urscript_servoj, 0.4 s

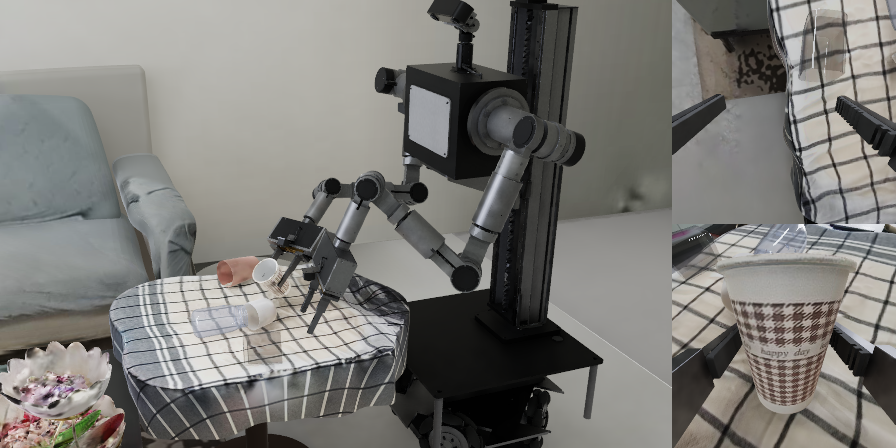R joints 103 -110 -88 -85 10 54 -37, 485 -66 74, 68 41 -61, 49 -87 -4, 60. L joints -111 -93 121 -111 0 108 -23, 497 273 131, 40 -7 -91, -16 -99 1, 92. Camera 943 1677 880, -32 -88 -34, -94 34 0
servoj([1.7892, -1.9257, -1.5346, -1.4908, 0.1775, 0.9435, -0.6453]) # right
rq_move(89) # right
servoj([-1.9414, -1.6158, 2.1175, -1.9433, -0.0029, 1.8922, -0.3949]) # left
rq_move(0) # left

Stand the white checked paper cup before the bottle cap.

servoj([1.6819, -1.7915, -1.6704, -1.4507, 0.4782, 0.6702, -0.7504]) # right
rq_move(94) # right
servoj([-1.9492, -1.6304, 2.1382, -1.8849, 0.0060, 1.8320, -0.3939]) # left
